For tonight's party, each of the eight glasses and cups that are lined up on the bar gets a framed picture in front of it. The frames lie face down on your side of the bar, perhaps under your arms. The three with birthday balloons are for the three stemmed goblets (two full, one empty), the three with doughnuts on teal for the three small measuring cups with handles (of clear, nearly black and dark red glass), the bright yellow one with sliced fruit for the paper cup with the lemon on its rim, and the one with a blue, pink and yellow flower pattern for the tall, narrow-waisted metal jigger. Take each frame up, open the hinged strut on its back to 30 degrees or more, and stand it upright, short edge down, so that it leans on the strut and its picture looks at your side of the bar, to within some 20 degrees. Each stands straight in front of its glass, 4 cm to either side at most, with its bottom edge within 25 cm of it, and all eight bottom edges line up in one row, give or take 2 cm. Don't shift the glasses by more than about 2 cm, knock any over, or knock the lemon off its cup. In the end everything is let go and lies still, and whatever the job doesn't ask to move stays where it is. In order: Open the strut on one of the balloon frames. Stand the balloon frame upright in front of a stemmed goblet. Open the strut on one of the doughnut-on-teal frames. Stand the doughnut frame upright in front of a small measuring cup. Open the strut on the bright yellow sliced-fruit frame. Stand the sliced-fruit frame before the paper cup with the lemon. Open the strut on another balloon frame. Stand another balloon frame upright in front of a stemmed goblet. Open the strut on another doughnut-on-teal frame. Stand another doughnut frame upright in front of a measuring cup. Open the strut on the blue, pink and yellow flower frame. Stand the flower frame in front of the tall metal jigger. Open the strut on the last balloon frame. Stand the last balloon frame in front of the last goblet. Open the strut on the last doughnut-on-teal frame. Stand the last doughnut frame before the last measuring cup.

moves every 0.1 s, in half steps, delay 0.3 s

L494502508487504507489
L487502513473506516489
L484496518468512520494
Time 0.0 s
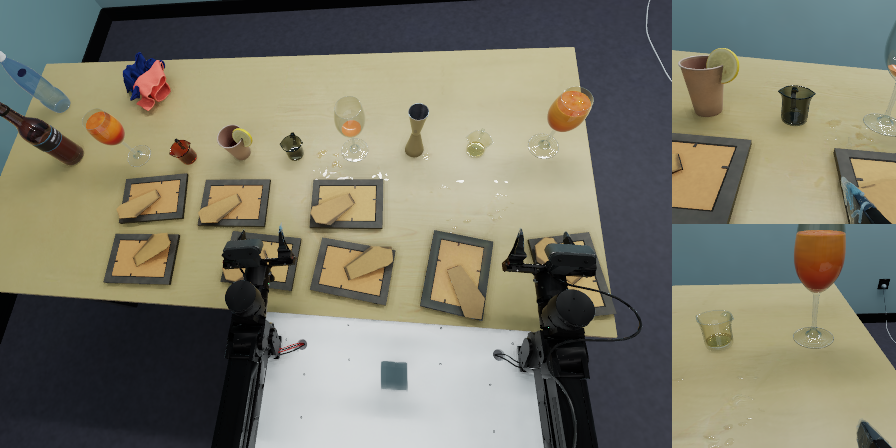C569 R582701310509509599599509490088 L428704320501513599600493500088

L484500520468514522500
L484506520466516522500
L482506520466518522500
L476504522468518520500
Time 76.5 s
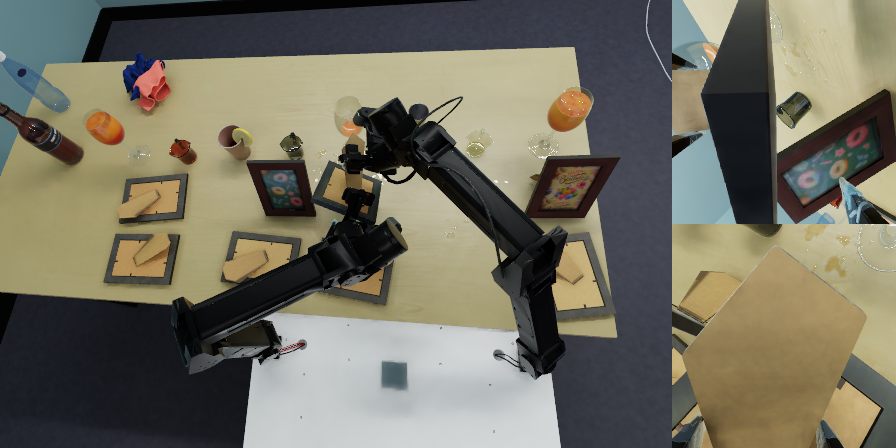C569 R484689350440576525580556521050 L477685324481556581458570442086

L492500502500500502460
L490498502500500500460
L492496502502500500460
L496496499502500498461
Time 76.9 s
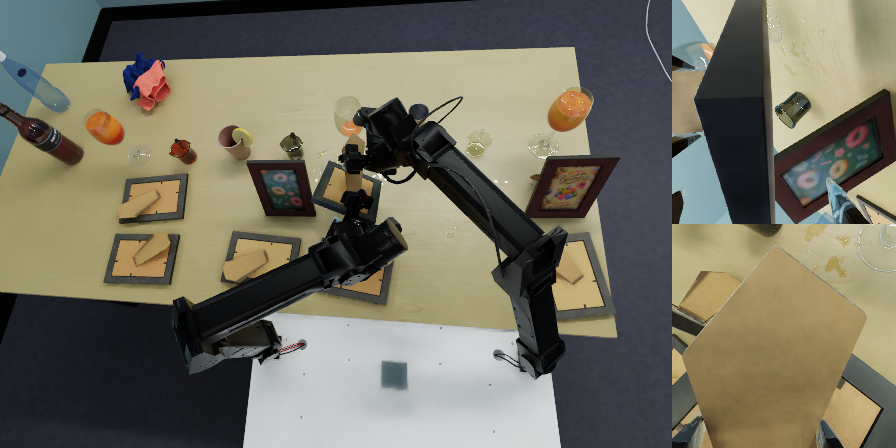C569 R484689350440576525580556521050 L477685324480556581458569442062

L498496498500500500477
L500498498500500500488
L500500498498502500488
L498500498498500500488
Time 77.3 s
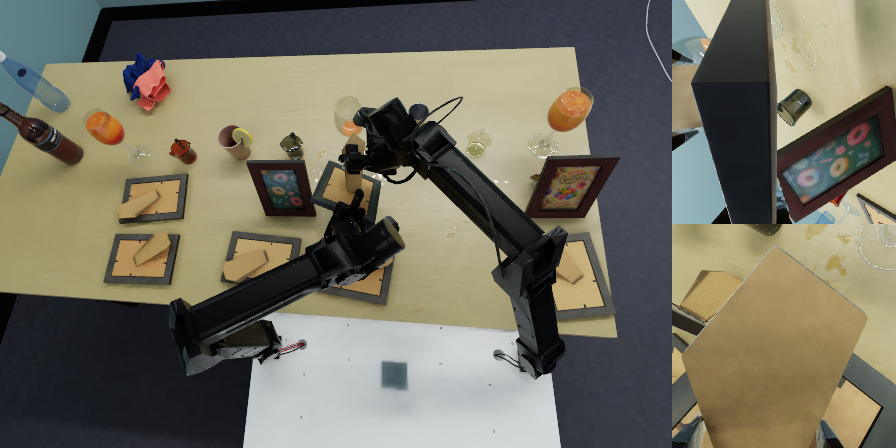C569 R484689349440576525580557521050 L476685325480555581459570442014

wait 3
R500502502502500500520
R500502502502500500520
R500502502502500500516
R504512499 L501486506510498498490
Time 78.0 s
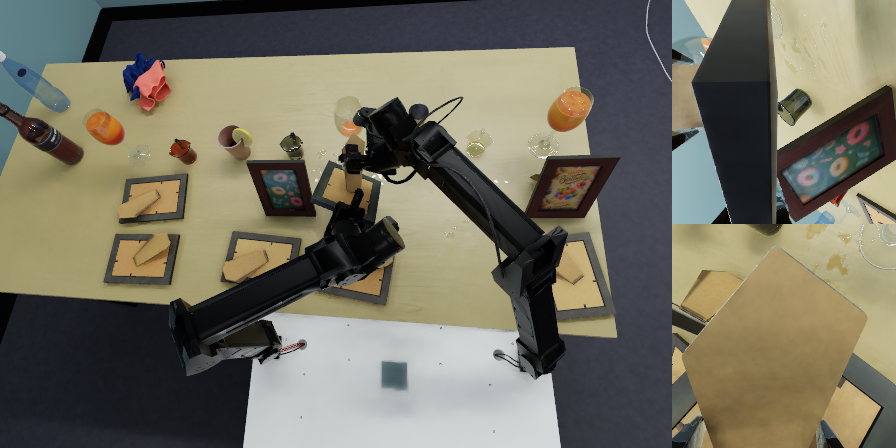C569 R484688349440576524580557521051 L476685325480555581458570442014

R503516497495502495500 L502484508510498498490
R503514497495500497500 L498486509508498500490
R502512498 L497490505506498501490
R507498496 L500494502
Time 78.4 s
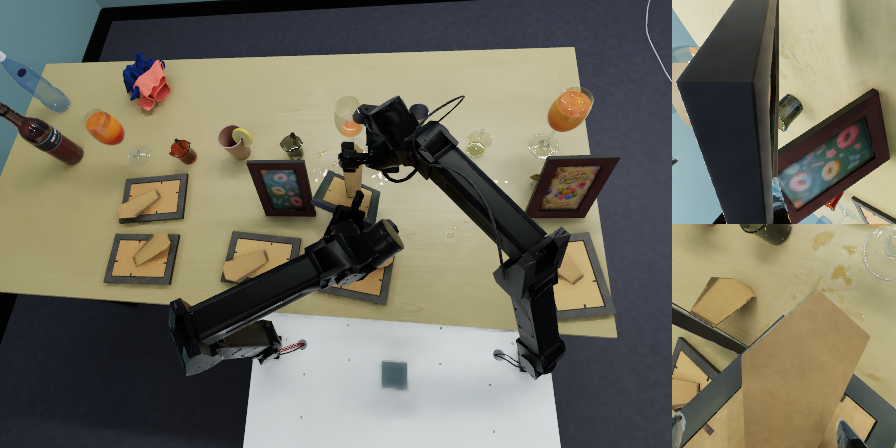C569 R484686350438574527579557523068 L476687324481558579457568440013

R517488492 L500496502
R521478491
R520470489
R519470492 L491474512502508500490
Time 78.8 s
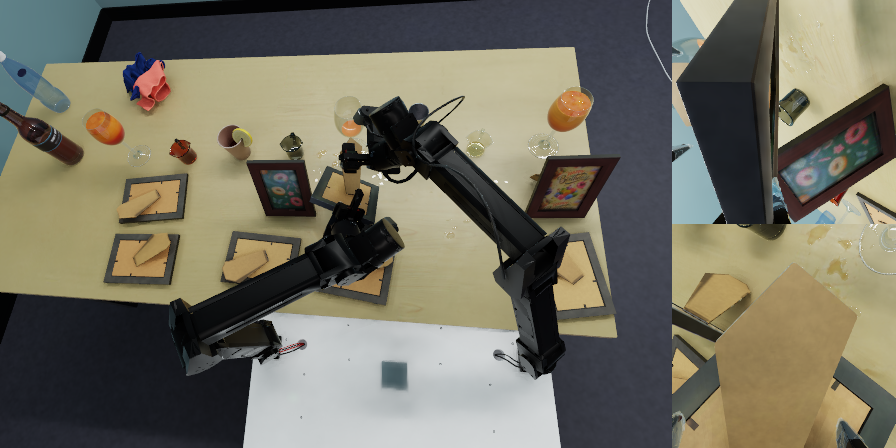C569 R485687349440576525580556522068 L476685325480556581458569442013

R514472491 L483450526504516501490
R513476493 L478436530507520503490
R511480493 L483442526505524505490
R507484494 L479446515501526506490
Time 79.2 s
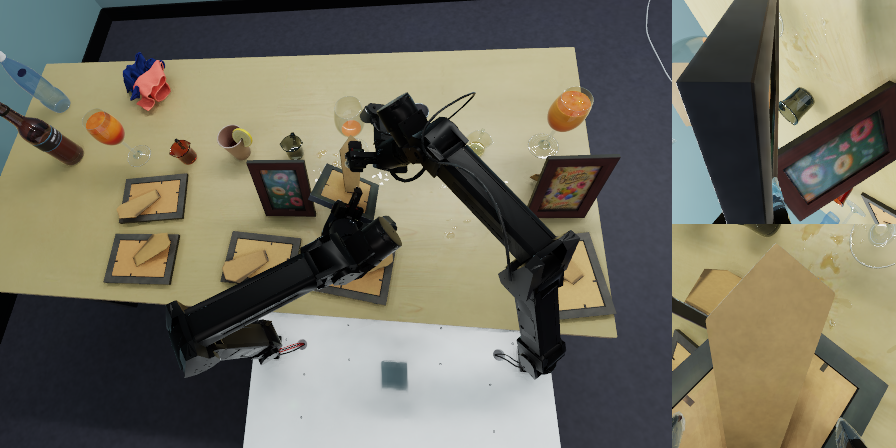C569 R489684348440576525580556521068 L474682326482554582456570444013

R505486495 L473446506501524506490
R503488497 L464452496499520504490
R502490498 L463456492498518502490
R502490498 L460460487498516500490
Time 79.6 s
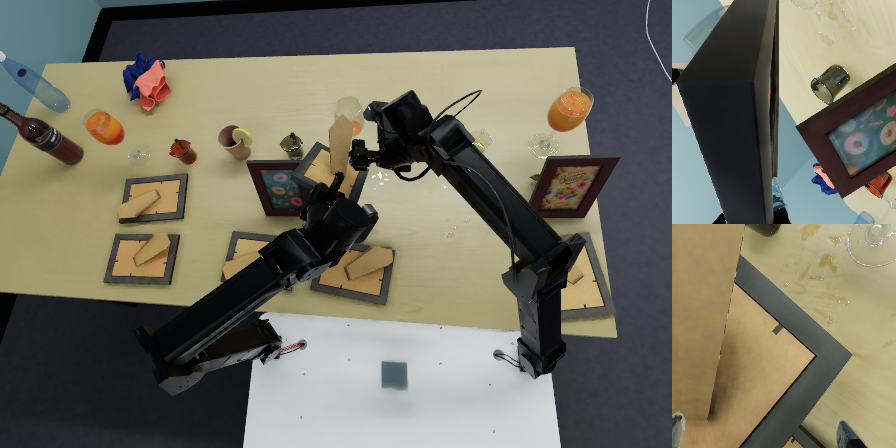C569 R490682348440576525580556521068 L467670330488550586448571452013

R502492498 L461460482498514498490
R502492498 L463458482497510495490
R502492498 L465460481494506491490
R500496498 L463466480491502490490
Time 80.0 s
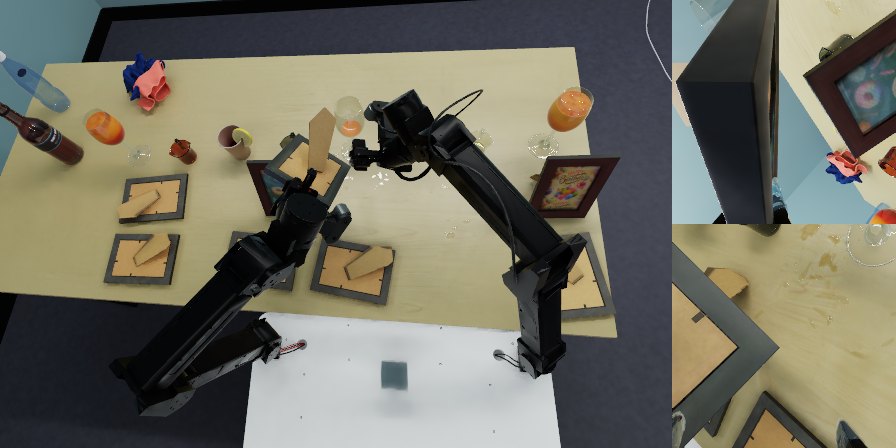C569 R490682347440576525580556521068 L456661329492548587444570456013

L460472478489500488490
L454482478485496489490
L452492478481494490490
L452506480477492491490
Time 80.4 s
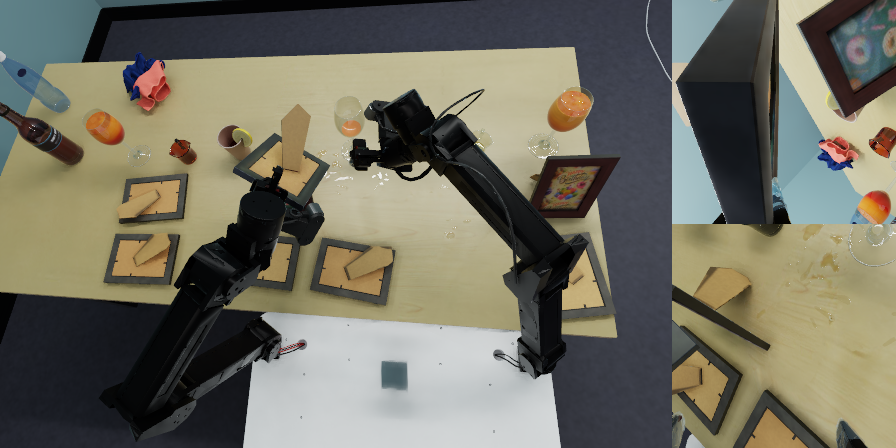C569 R490681347439576525580557521068 L446653326491550586447571453013

L453514484475492491490
L453524490473490492490
L453528492473490492490
L456534498471490490490
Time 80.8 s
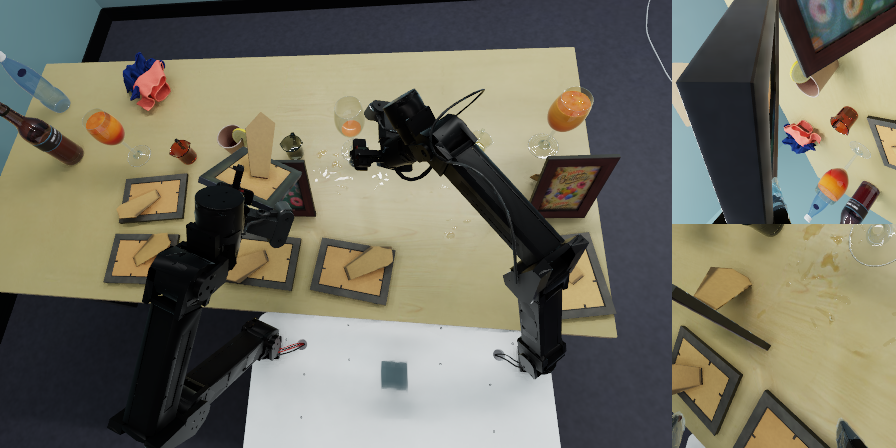C569 R491681347439575525579557522068 L431650321482559579458567439013

L457536502473492490490
L460540505473492488490
L461542507473492488490
L463546510473494488490
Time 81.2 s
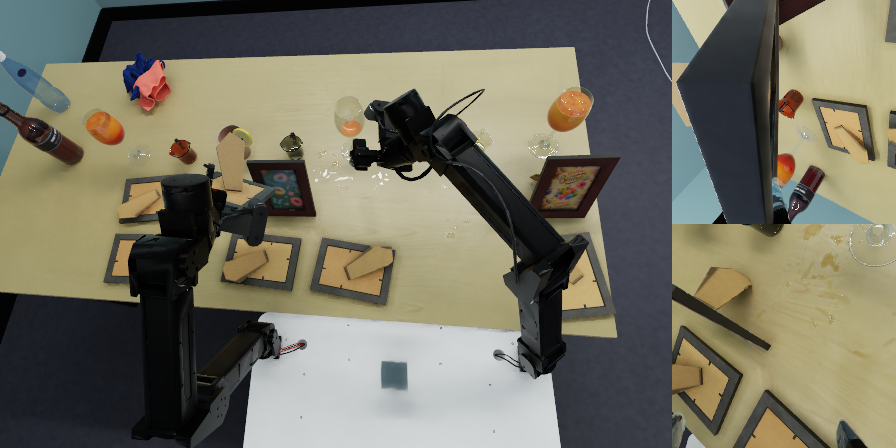C569 R491681347439575525579557522068 L417654318472572564469556423013

L463548510472494486490
L464550512472494484490
L466552512472496484490
L468556513471496482490
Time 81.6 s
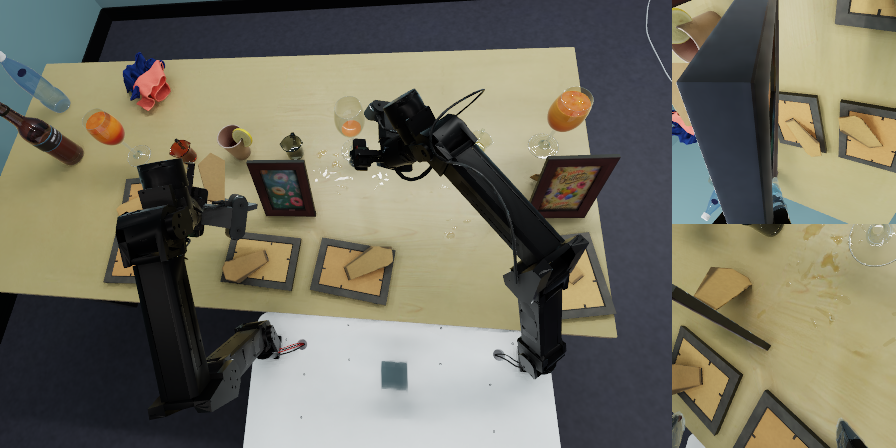C569 R491681347439575525579557522068 L405662318466582545480541411013

L471556515469494482490
L477556524469494482490
L480552531469496480490
L498544544478498483490
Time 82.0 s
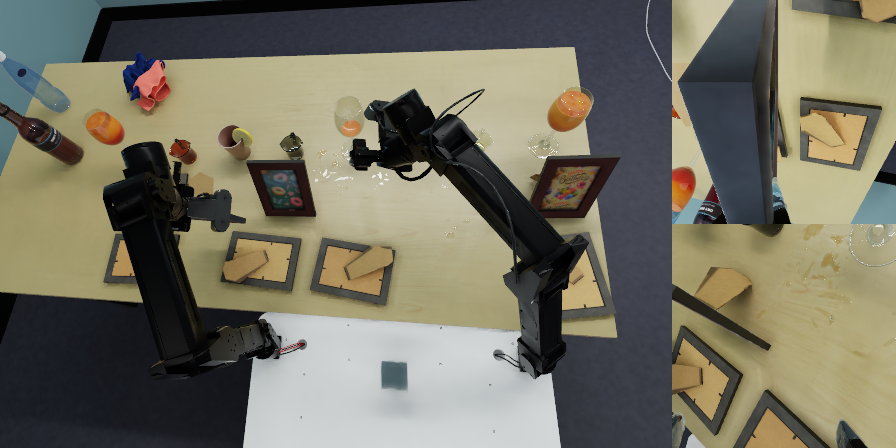C569 R490681347439575525579557522068 L394671320466591525491523403013

L514538550485502487490
L524534552489502488490
L525532554491502488490
L521538540489502488490
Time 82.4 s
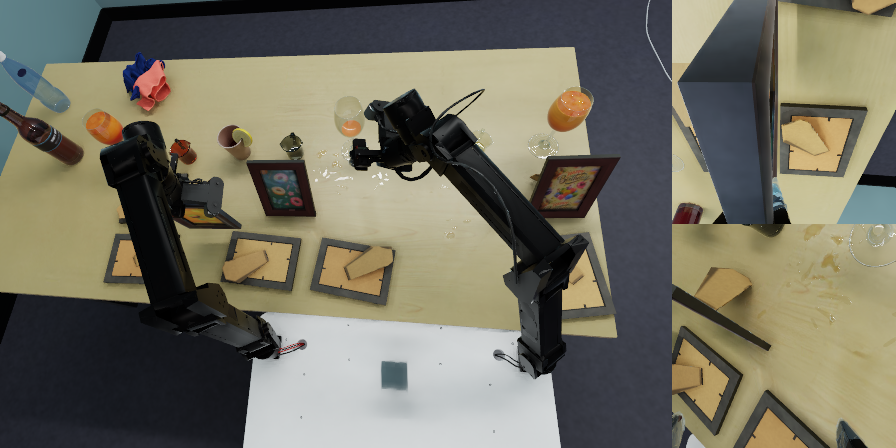C569 R490681347439575525579557522068 L388679327469595507496506400013

L520540526490502490490
L520532514493500489490
L519528510495500489490
L518530508493502489490
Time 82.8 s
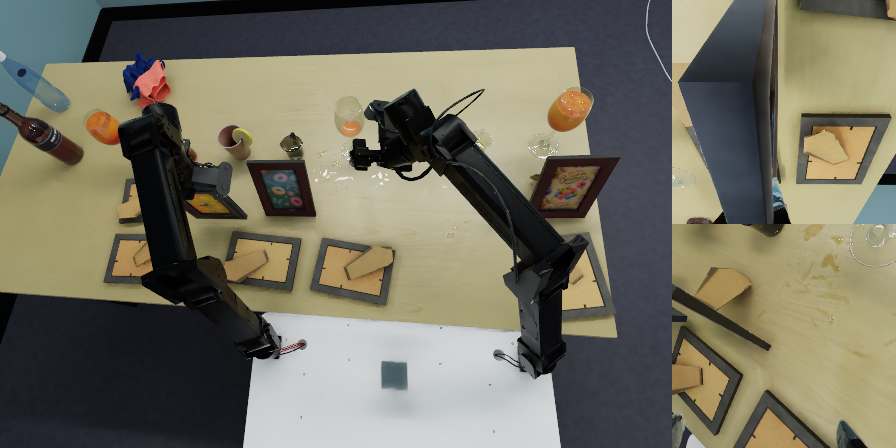C569 R490681347439575525579557522068 L389685337469595502495501400013

L518530506493502489490
L519526504493502489490
L519524502493502489490
L519526502493502489490
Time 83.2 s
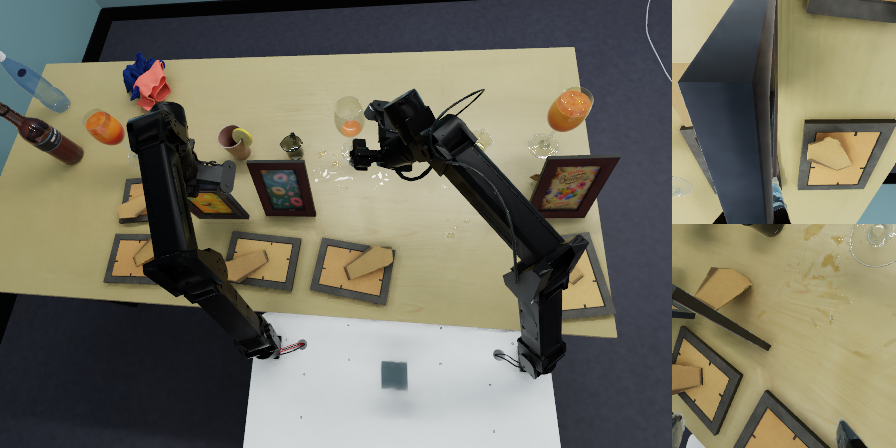C569 R490681347439575525579557522068 L389688340469595500496498400013

L518526500493502489490
L518526500493500489490
L518520498493500489490
L520516497495502489490
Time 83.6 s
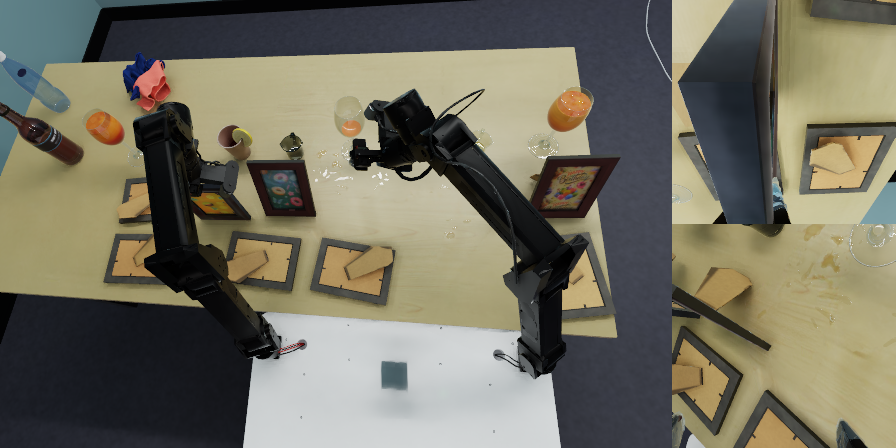C569 R490681347439575525579557522068 L389691341468595498496496400013

L520516497495502487490
L520516497495502487490
L519516496495502487490
L519516496497502486490
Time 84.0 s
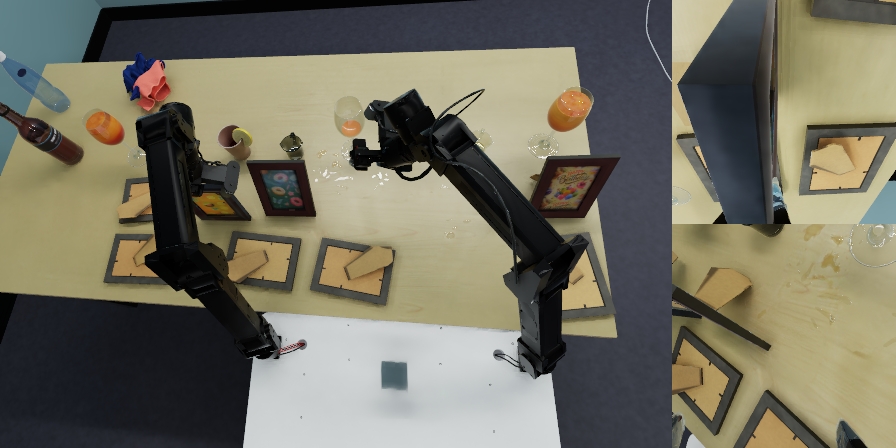C569 R490681347439575525579557522068 L389692341468595497496496400013

L519514496497502488490
L520514497497502488490
L520512497497502488490
L520512497497502488490
L516510498498502490490
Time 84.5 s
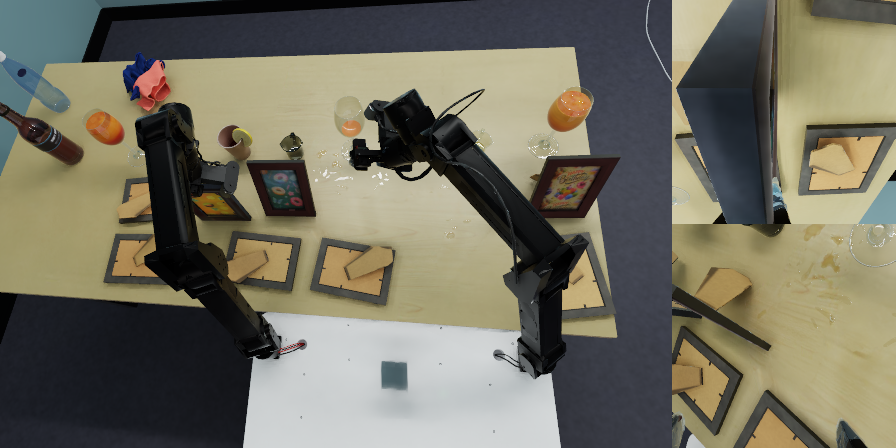C569 R490681347439575525579557522068 L389692341468595497496496400013

L516510498498502490490
L516508498498502490490
L516508498498502490490
L516508498498502490490
L514508499498500492490
L514508499498500492490
L514508499498500492490
L514508499498500492490
L514508499498500492490
L514508499498500492490
L514508499498500492490
L514508499498500492490
L514504499498500492540
L514500499498500492540
L494490512501500504530
L471476527506498517510
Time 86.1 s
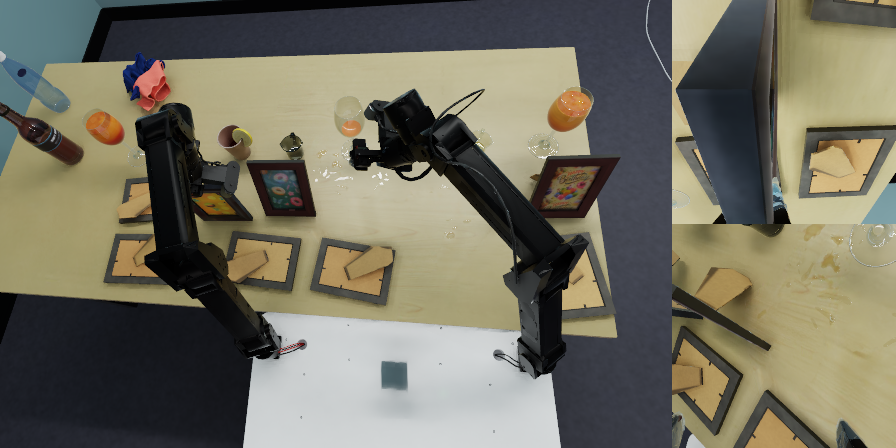C569 R490681347439575525579557522068 L389693341469595497496495400013

L470478531506498519500
L470478531504496519500
L470476531506496519500
L470478531506496519500
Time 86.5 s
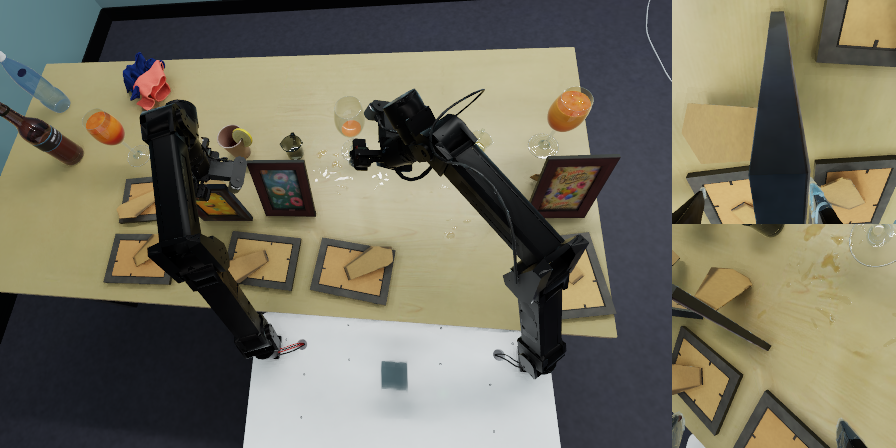C569 R490681347439575525579557522068 L395695344480598496493494400052

L468458524513496522500
L469438517520494524500
L469422515527494527500
L468416513529494526500
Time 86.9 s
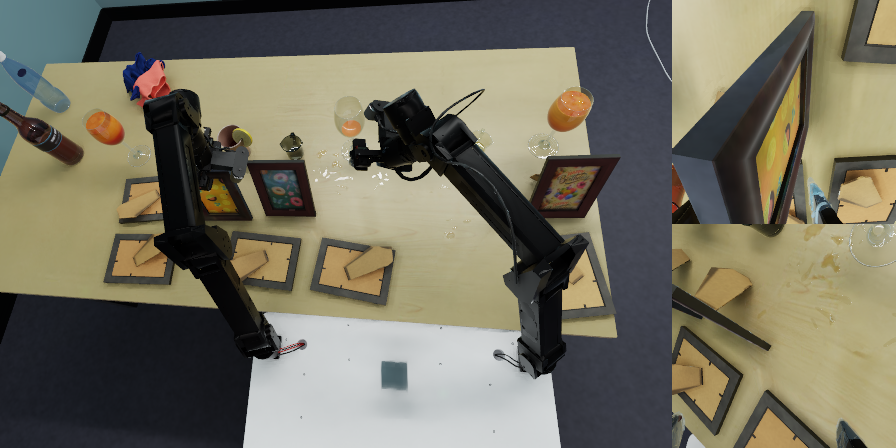C569 R490681347439575525579557522068 L396694351479598498493497400052

L462416515532488525500
L456422514532484525500
L443438509532472523500
L433452503531460520500
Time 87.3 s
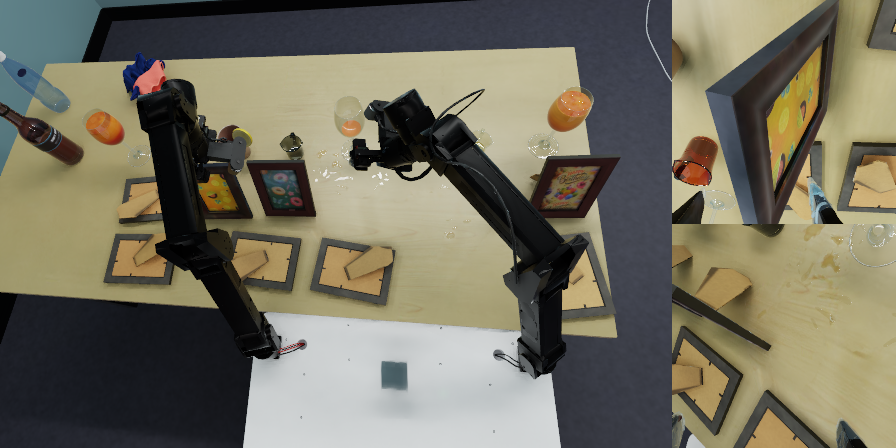C569 R490681347439575525579557522068 L396687354476597508493507400052

L426464498528450516500
L426468498526448515500
L425470495524448513500
L424472493521448512500
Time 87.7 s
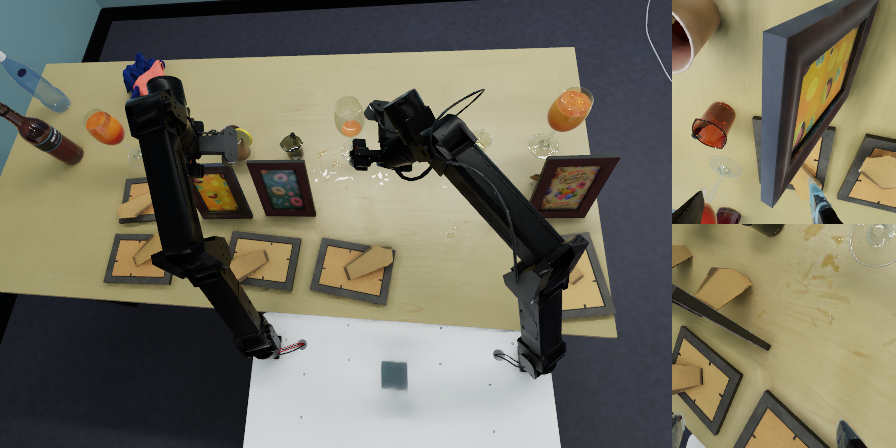C569 R490681347439575525579557522068 L392680355471594520507523403052

L426476490519448512500
L426478490519446512500
L426480490519446512500
L426478490519446510500
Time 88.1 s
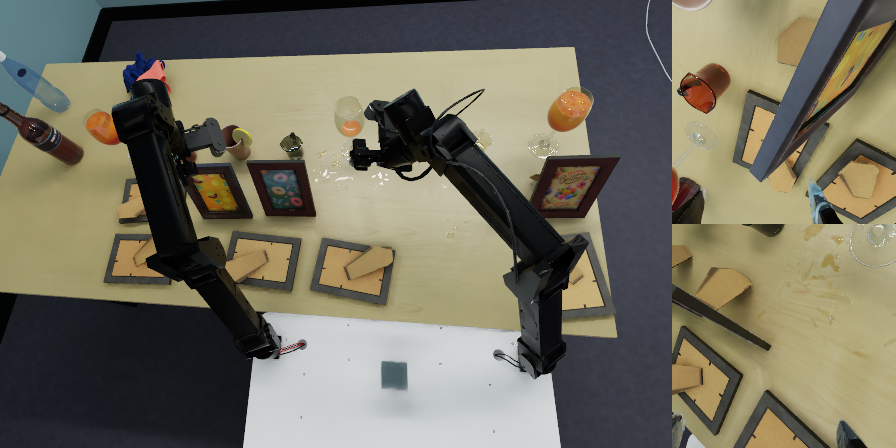C569 R490681347439575525579557522068 L385680355468593520533531411052

L426478490517448511500
L429482487517448511500
L433484485517448511500
L431482487517446511500
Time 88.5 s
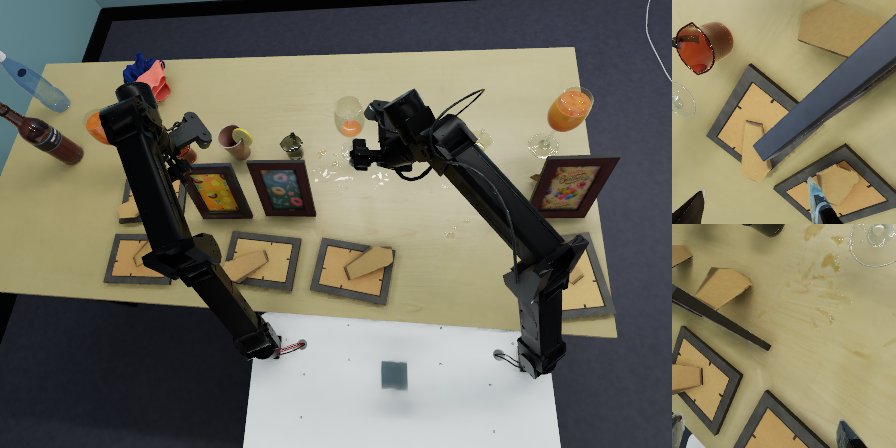C569 R490681347439575525579557522068 L377681354467593518558535427052

L432482491519446510500
L436484488517448511500
L438486490517448511500
L440486489517448511500
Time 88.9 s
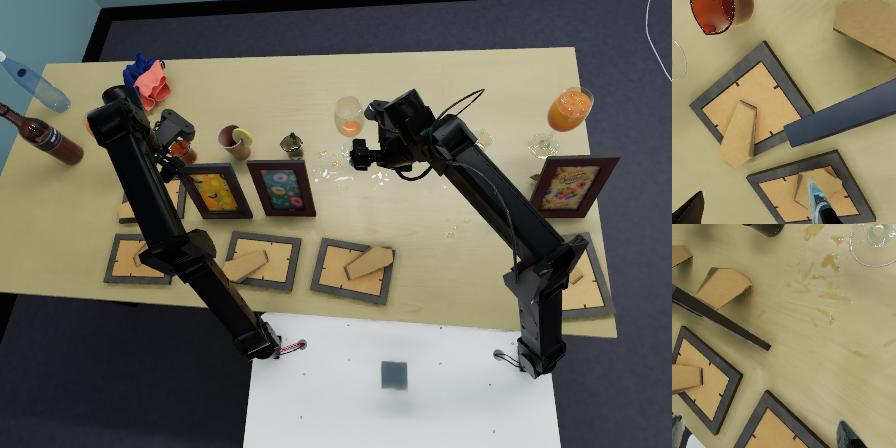C569 R490681347439575525579557522068 L371682354466593516575537445052

L440488489517448511500
L442486491519448510500
L443486493519448510500
L443488493519448512500
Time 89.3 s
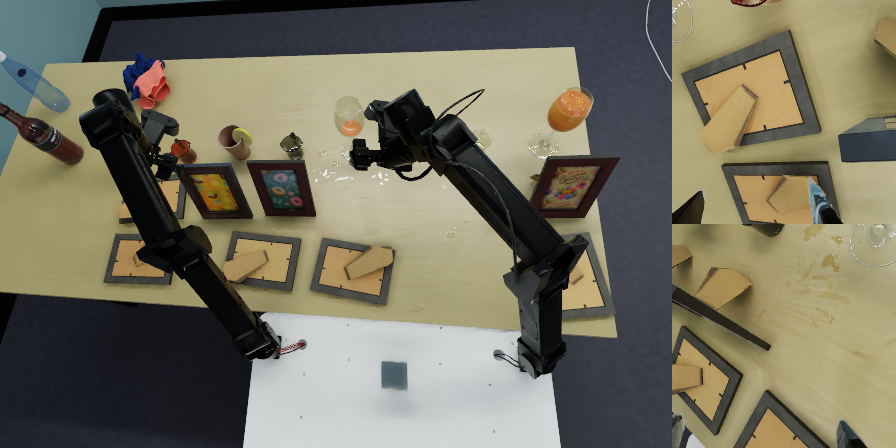C569 R490681347439575525579557522068 L364685354467593513590536474052

L444490488517448512500
L442488491519448512500
L441488493519448512500
L441490493520448514500
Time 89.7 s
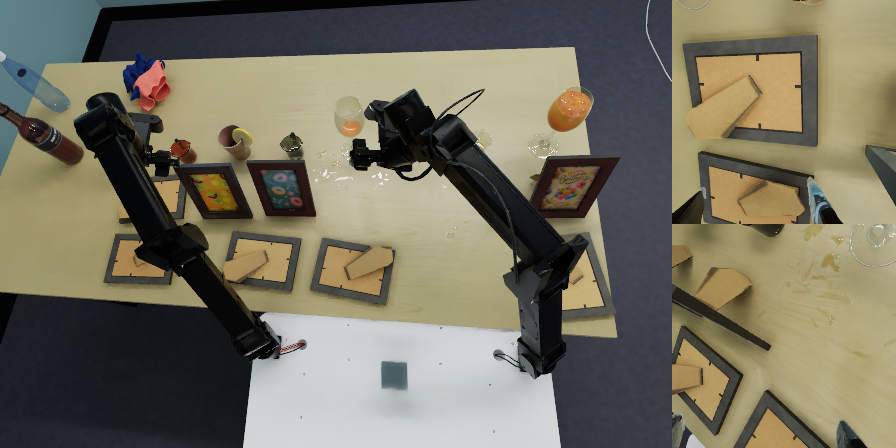C569 R490681347439575525579557522068 L360688354467594512595532503052

L442490491520448514500
L442486491520448514500
L442482491522448515500
L442488491520448514500
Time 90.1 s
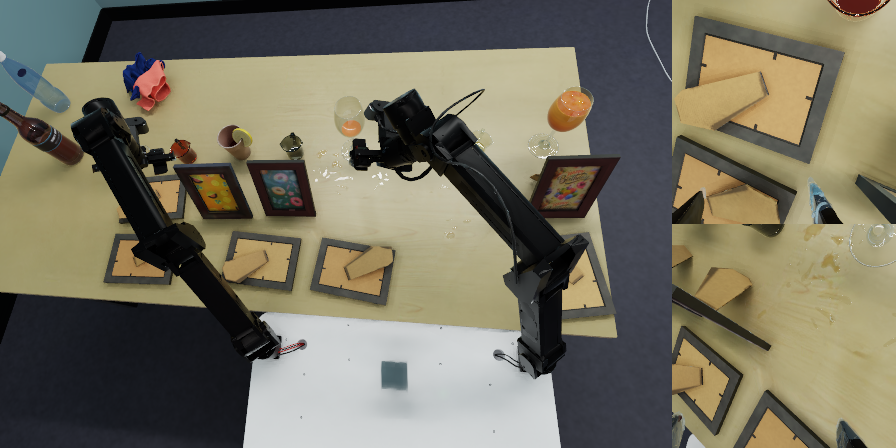C569 R490681347439575525579557522068 L355692354468594511591527531052

L443486493522448514500
L442484491522448515500
L442488491520448514500
L442484491520448514500
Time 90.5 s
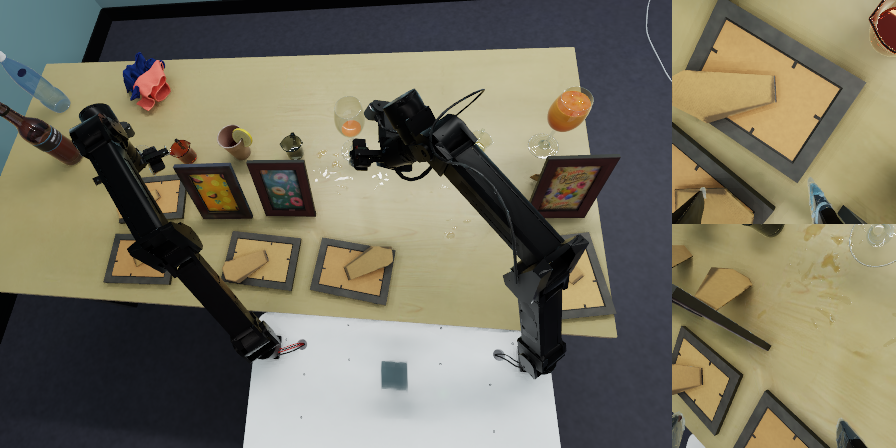C569 R490681347439575525579557522068 L351695354468594511582521554052

L440484489520448514500
L442490489520448514500
L442490489520448514500
L442488489520448514500
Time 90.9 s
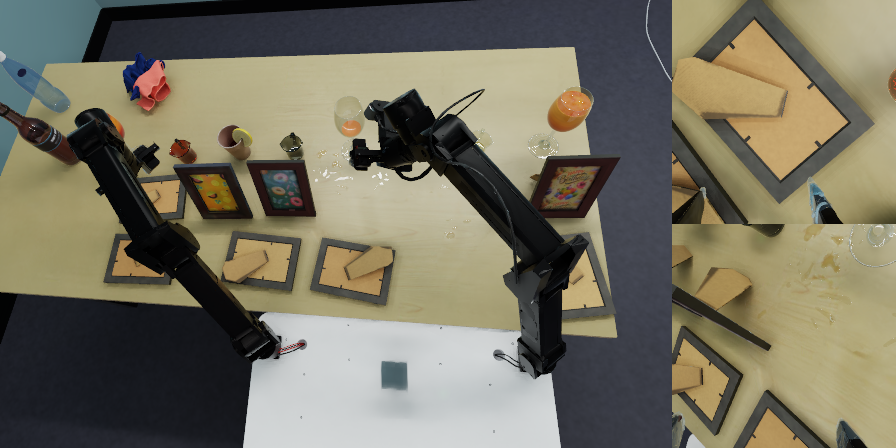C569 R490681347439575525579557522068 L347699354468594513562511578052

L440486489518448514500
L442492487518448514500
L444490486518448514500
L442486487518448514500
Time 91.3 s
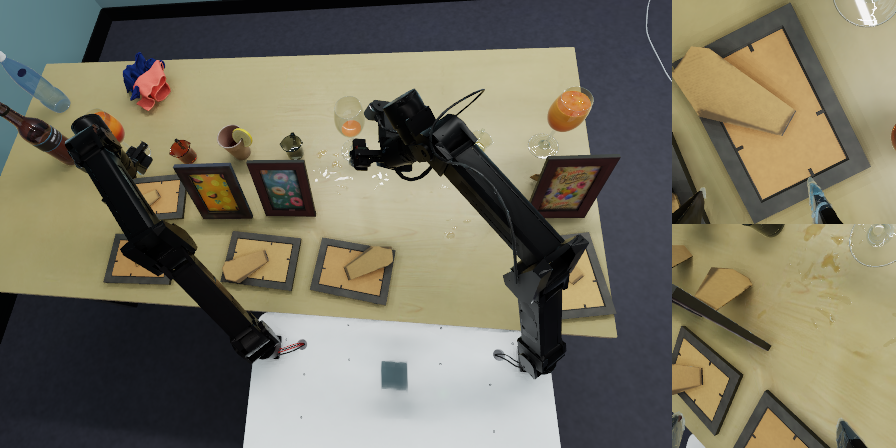C569 R490681347439575525579557522068 L342702354467594514538500592052

L442484487520448516500
L441490485518448514500
L442486487518448514500
L442482487520448516500
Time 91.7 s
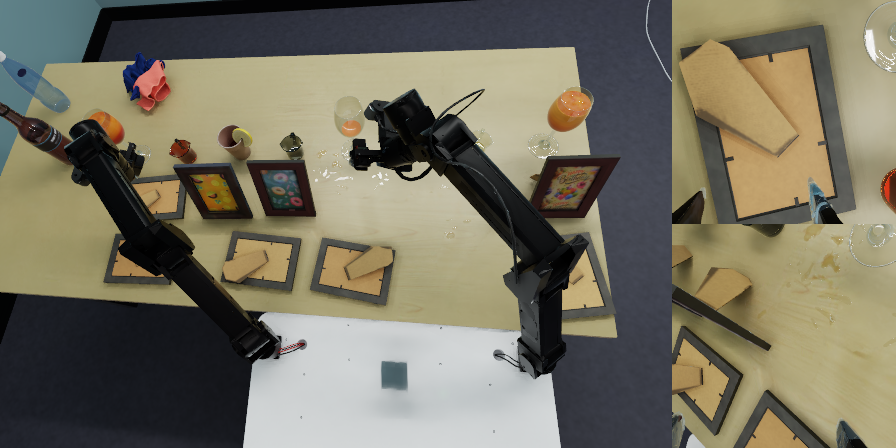C569 R490681347439575525579557522068 L338706354467593514512490599052

L452480486512462516500
L452478486510466516500
L452478486510466516500
L449484483510464516500
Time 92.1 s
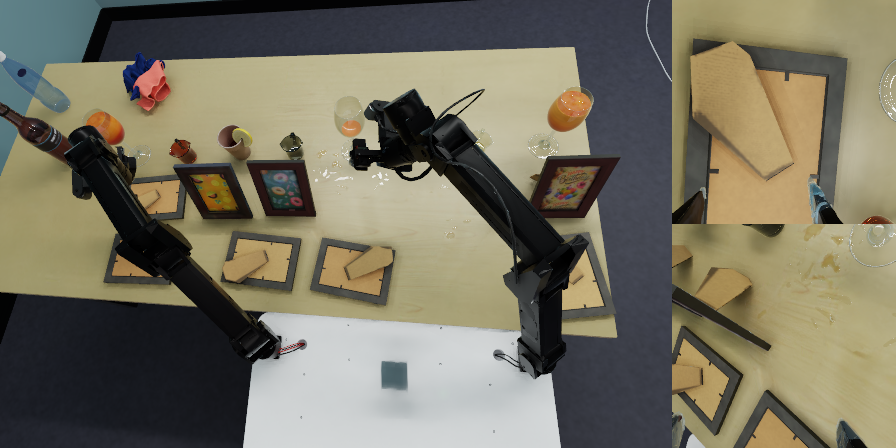C569 R490681347439575525579557522068 L335709354466593514488481597052

L453478484506472517500
L456476486506474517500
L456478486506472517500
L453480484508468517500
